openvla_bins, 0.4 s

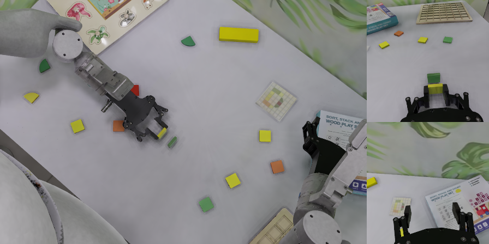R 273 24 827, 38 -58 72, 87 48 -8, 71. L -58 15 998, 71 66 24, -64 75 -17, 24. Camera 1004, 0 -22 -98

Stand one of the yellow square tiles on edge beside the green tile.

128 128 128 128 128 128 255 132 132 132 128 128 128 59
